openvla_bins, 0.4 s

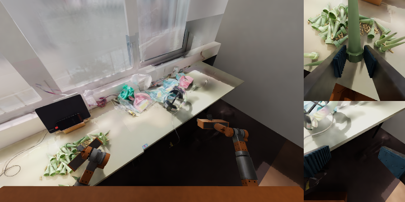R 389 142 911, 0 -5 100, 100 2 0, 88. L -376 300 705, -45 36 82, 56 -60 57, 30. Base. Camera 841, 0 -71 -71

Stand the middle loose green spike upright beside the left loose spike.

128 128 128 128 128 128 255 139 177 129 180 97 192 51 128 128 128
